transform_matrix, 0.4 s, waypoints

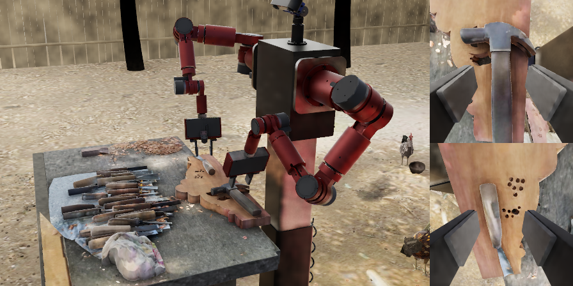R 271 -247 115, 4 23 -97, 98 -21 -1, 50. L 241 68 113, 3 -44 -90, -100 -6 0, 56. Camera 910 1612 876, -33 -88 -34, -94 35 0
right matrix: 0.212 0.977 0.038 0.271 0.949 -0.215 0.229 -0.247 0.232 -0.013 -0.973 0.115; gripper: 0.050
left matrix: 0.051 -0.998 0.028 0.241 -0.899 -0.058 -0.435 0.068 0.436 -0.003 -0.900 0.113; gripper: 0.056

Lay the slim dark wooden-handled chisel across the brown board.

right matrix: 0.272 0.962 0.031 0.282 0.947 -0.273 0.168 -0.247 0.170 -0.016 -0.985 0.129
left matrix: 0.051 -0.998 0.031 0.242 -0.898 -0.059 -0.437 0.077 0.438 -0.005 -0.899 0.127; gripper: 0.055
